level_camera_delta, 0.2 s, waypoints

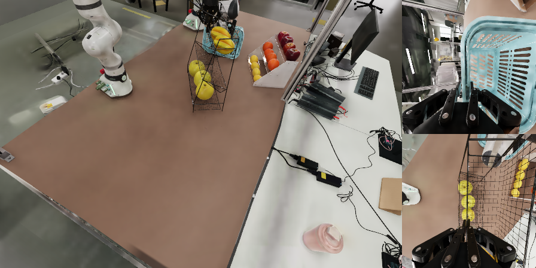R 67 453 974, 1 100 -2, 99 -1 15, 5. L 240 654 1488, 34 33 88, -13 94 -31, 30. Camera 877, 6 82 58, 100 -7 0

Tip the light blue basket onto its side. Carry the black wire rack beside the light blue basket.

R509503518501472499495 L502501493497503498522
